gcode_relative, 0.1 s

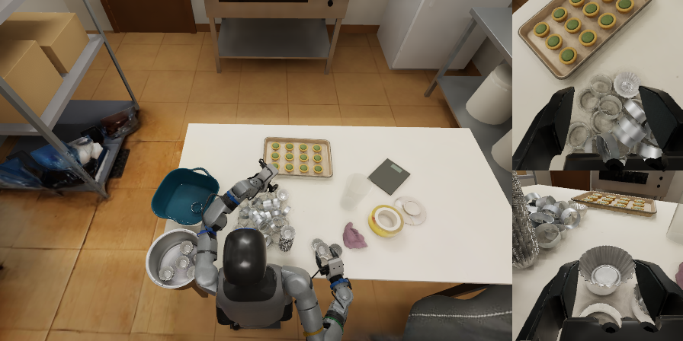R 133 -276 67, 96 23 -15, 25 -97 8, 51. L 396 -86 169, 58 -50 -65, -74 -66 -15, 60. Camera -193 -20 1123, 56 -1 -83, -3 -100 -1

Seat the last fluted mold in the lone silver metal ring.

T1 G91 G1 X-3.7 Y-0.2 Z-1.4 A0.5 B0.3 C-0.4 S39.9
T2 G91 G1 X0.0 Y0.0 Z0.0 A0.0 B0.0 C0.0 S59.5
